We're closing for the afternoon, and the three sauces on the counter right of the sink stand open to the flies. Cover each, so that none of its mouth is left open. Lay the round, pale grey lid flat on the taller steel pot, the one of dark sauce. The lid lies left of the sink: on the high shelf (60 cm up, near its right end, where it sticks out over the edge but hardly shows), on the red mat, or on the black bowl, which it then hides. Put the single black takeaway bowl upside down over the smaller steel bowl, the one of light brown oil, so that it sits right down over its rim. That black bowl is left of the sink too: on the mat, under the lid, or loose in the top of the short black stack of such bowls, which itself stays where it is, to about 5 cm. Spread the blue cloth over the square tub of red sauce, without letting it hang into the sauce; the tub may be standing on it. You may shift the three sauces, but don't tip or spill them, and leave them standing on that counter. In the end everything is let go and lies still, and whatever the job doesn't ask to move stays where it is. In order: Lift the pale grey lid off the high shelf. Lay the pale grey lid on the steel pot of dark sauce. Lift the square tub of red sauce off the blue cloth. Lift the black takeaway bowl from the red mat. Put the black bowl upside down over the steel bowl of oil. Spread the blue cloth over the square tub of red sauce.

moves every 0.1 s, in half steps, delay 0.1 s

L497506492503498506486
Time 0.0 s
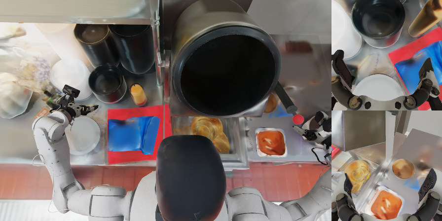C571 R649718319455528585588497548121e634743216 L403748349530560574592501462121e398749236

L494514485505498509486
L487528467513496518477e517518437
L480538456518492526485e535530418
L478550445517490532477
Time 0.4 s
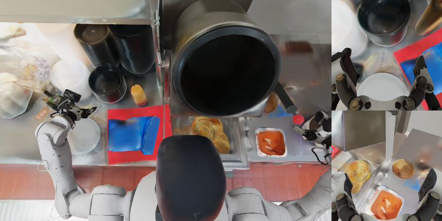C571 R649718319455528585588497548121e634743216 L400751346522557579593514465099e401753229

L480548444517490532484
L491530463510494517491
L489530463510494517485
L479534454518492528486
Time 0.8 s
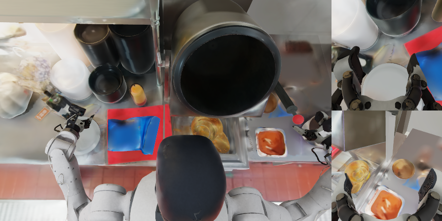C571 R649718319455528585588497548121e634743216 L397758337507551586590535473078e413759214

L489532463510494517491e539498436
L489534461508494517484e531486431
L483538454514494528485
L493538463508494517491
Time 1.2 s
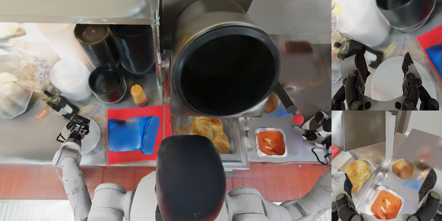C571 R649718319455528585588497548121e634743216 L392763329494540591583553482057e422760202

L493536463508494517485
L484536456518492528486
L491540463508494517491
L492542461504498516500
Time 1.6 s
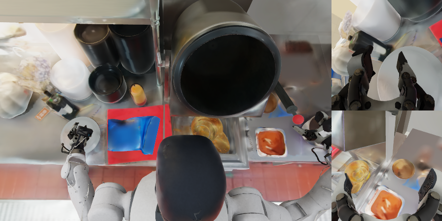C571 R649718319455528585588497548121e634743216 L390770321483529594574567492040e433758191

L481532454514500526500
L479550436506508529500
L479546434502514530500
L473536435500518532500
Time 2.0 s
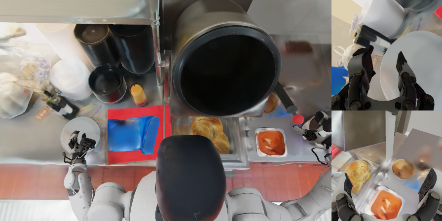C571 R649718319455528585588497548121e634743216 L387775312482518597560580496039e436752183

L471534435498522533500e468456472
L469532436498522533500e465460479
L470532433498522533500
L470532433498522533500
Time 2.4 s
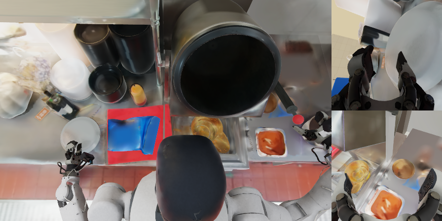C571 R649718319455528585588497548121e634743216 L382781300495513599537592490039e430745179

L469530436499520535500
L469530438498520533500
L474528443498518529500
L479520463499512518500
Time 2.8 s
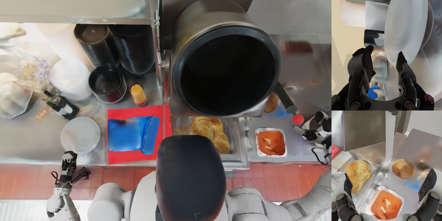C571 R649718319455528585588497548121e634743216 L378786287507513599512598487039e426742178

L485524476500508512500
L490526485501506510500
L492528487499504508500
L495524491499506506500
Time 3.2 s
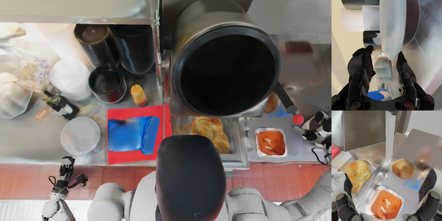C571 R649718319455528585588497548121e634743216 L375791282512514598502599486039e423742180

L497516494
L498514500
L500514502500500502500
L500514502
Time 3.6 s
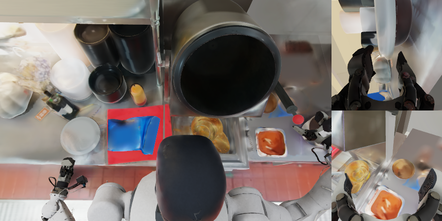C571 R649718319455528585588497548121e634743216 L374794281514514598499599486039e422744182

L500514502
L500514502
L502512502
L502506502
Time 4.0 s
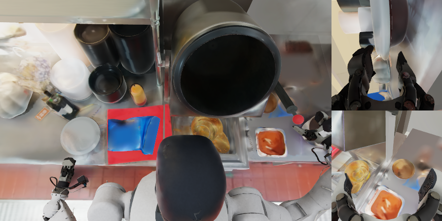C571 R649718319455528585588497548121e634743216 L374796281513514598498599486039e421745183

Le492496501
hold
hold
hold
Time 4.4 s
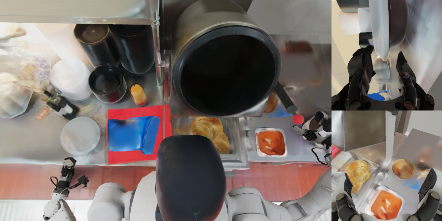C571 R649718319455528585588497548121e634743216 L375797282514514598498599486039e421745183

hold
L502504512
L505506523
L506506529
L506502525502502500500
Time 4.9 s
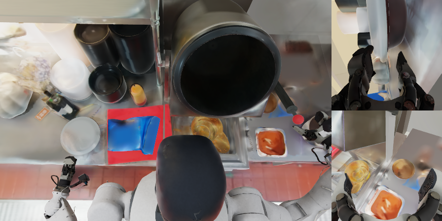C571 R649718319455528585588497548121e634743216 L375798284513515598499599485039e421745184

L505502522
L504502516
L504502516
L504502516
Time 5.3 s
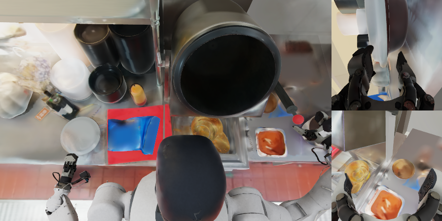C571 R649718319455528585588497548121e634743216 L376799287514514598499599486039e420747186

L504500518
L504500514
L503498508500502502461
L503498504500502502461
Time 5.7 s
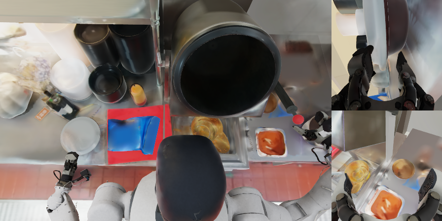C571 R649718319455528585588497548121e634743216 L376799290514514598498599486032e420747186

L501498504500502500475
L500500502500500500485
L500502500500500500485
L500502500500500500485
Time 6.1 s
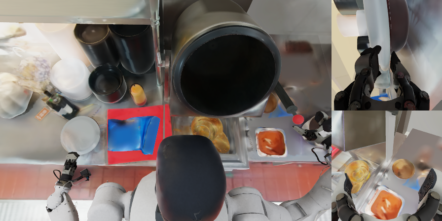C571 R649718319455528585588497548121e634743216 L376799290514514598498599487016e419747187

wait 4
R499510508502506500480 L504492497502500500490
R496520515504510497480 L506482497506500497490
R489540526507518495466e468542484 L516462496512502496490
R487552536509526495477e452560487 L523448495514504498490
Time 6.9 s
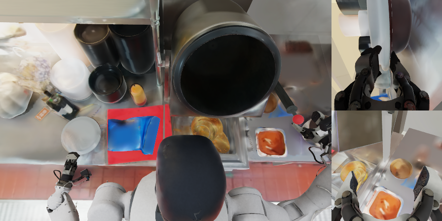C571 R650721322461527588591494542099e632747216 L377797290515511598499599489014e420747186

R485546524504518497486 L518460498512502500490
R483538525506516499477 L532466500510506501490
R489542534510522497479 L553462503508512499490
R482548533510520497486 L557460504508512499490
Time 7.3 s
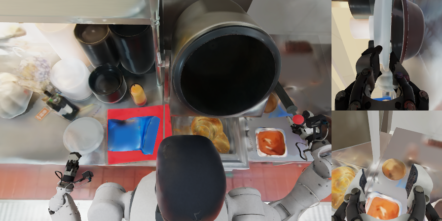C571 R649730328477524594596489526069e623756215 L384790289519504598500600496012e423746183

R482544531510520497478 L559464504508512497490
R484542532510522497480 L565468505508514497490
R482544533510522499487e438542505 L572468506506516499490
R485528520506512501500e464522499 L545478504504510499490e498484488
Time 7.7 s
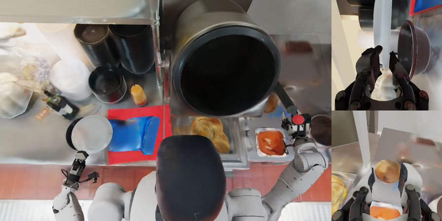C571 R647740334494519598598483509043e611767218 L396784290528500596501600500012e426744180

R480528513506506497500 L545476504504510499490e496484488
R480528513509508493500 L559472506506514499490
R470536514509508493500 L572466506508516499490
R479522509506504497500 L545478504504510499490
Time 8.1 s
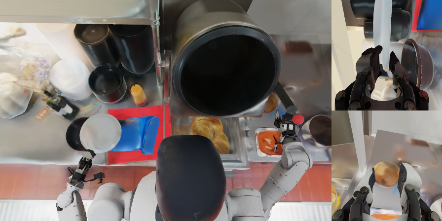C571 R644745338502514599598479501041e602771217 L407780291536497593502600502012e426742178

R474514500507496495500 L545476504504510499490
R466510491510492486500 L559472506506512499490
R456520486508490485500 L572468506508516497490
R470516490505492491500 L545478504504510497490
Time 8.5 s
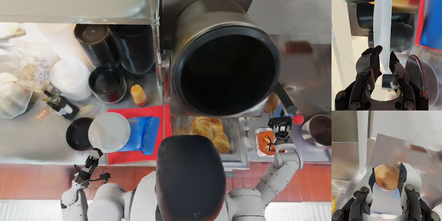C571 R638748337500507600596471502041e596773215 L418776292544495590503600504012e428741176

R470512488507490491500e503490463 L545480506504510499490
R464510485510488486500e506484453 L560480510504514499490
R455520482508486483500 L575476514504518499490e488494502
R470514488505490489500 L546482510504510499490e488494502
